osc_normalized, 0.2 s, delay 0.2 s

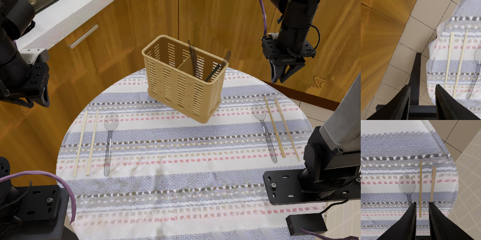R 255 -293 101, -13 0 -99, 1 -100 0, 15. L 200 269 118, 8 0 -100, -1 -100 0, 30. Camera -191 -21 553, 59 -4 -80, -7 -100 0

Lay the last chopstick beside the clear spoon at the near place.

done
